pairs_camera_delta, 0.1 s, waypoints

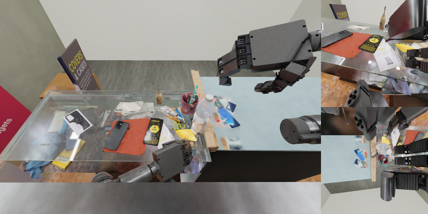R 252 -78 418, 17 46 87, 78 48 -40, 61, tips -59 -57 143, -75 -126 141, -52 -147 140, -6 -90 64. L 28 214 600, -37 27 89, 66 -60 46, 120, tips -61 50 146, -90 185 128, -69 211 123, -11 105 32. Base. Head 0 50. Camera 632, 0 -64 -77

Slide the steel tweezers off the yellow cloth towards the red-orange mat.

R: position x=+0 y=+0 z=+0 rotation rx=-0.3 ry=-0.6 rz=+0.1 grip=+2 thumb thumb_x=+0 thumb_y=+0 thumb_z=+0 ring ring_x=+0 ring_y=+0 ring_z=+0 | L: position x=-1 y=+1 z=+1 rotation rx=-0.2 ry=-0.2 rz=+0.2 grip=+2 thumb thumb_x=+0 thumb_y=+1 thumb_z=+0 index index_x=+0 index_y=+0 index_z=+0 middle middle_x=+1 middle_y=-1 middle_z=+0 ring ring_x=+0 ring_y=+0 ring_z=+0 | base forward=+1 left=+0 turn_left=+0.0 | head pan=+0.0 tilt=-0.2
